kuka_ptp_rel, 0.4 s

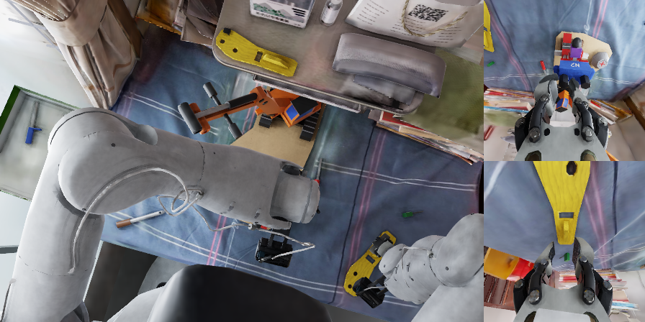R joints 28 -77 -101 -117 -79 6 19, 279 -351 44, 17 -8 -98, 45 89 0, 34. L joints -36 -95 36 -98 68 -49 4, 300 -44 218, 0 -1 -100, -4 100 -1, 18. Camera 218 8 1192, 16 4 -99, 27 -96 0

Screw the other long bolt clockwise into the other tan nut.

R: GRIP(34.4)
L: PTP_REL {A1 -7.03, A2 -5.43, A3 6.08, A4 -0.42, A5 38.71, A6 31.77, A7 23.50}
L: GRIP(15.6)
